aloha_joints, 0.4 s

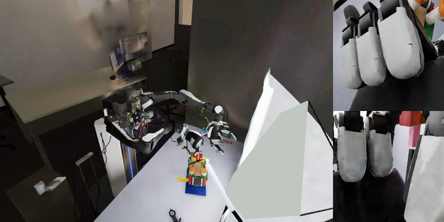R joints -8 -112 64 100 82 138, 453 22 232, 29 -58 -76, -88 -47 1, 13, tips 33 94 73, 35 54 77, 22 77 10, 38 76 -3, 52 74 -17. L joints 2 -71 112 125 -76 72, 629 168 277, 86 -3 -51, -33 -80 -50, 89, tips 27 -126 77, 28 -11 81, 21 -71 12, 35 -70 -1, 51 -70 -13. Camera 782 -809 1092, -45 72 -53, 85 53 0
[0.044, -1.244, 1.957, 2.179, -1.329, 1.253, 0.95, 0.027, -0.126, 0.077, 0.028, -0.011, 0.081, 0.021, -0.071, 0.012, 0.035, -0.070, -0.001, 0.051, -0.070, -0.013, -0.138, -1.950, 1.115, 1.747, 1.434, 2.406, 0.14, 0.033, 0.094, 0.073, 0.035, 0.054, 0.077, 0.022, 0.077, 0.010, 0.038, 0.076, -0.003, 0.052, 0.074, -0.017]

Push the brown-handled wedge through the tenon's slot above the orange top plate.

[0.044, -1.244, 1.957, 2.179, -1.329, 1.253, 1.00, 0.027, -0.126, 0.077, 0.028, -0.011, 0.081, 0.021, -0.071, 0.012, 0.036, -0.070, -0.001, 0.051, -0.070, -0.013, -0.128, -1.915, 1.107, 1.776, 1.405, 2.394, 0.00, 0.033, 0.094, 0.073, 0.035, 0.054, 0.077, 0.022, 0.077, 0.010, 0.038, 0.076, -0.003, 0.052, 0.074, -0.017]
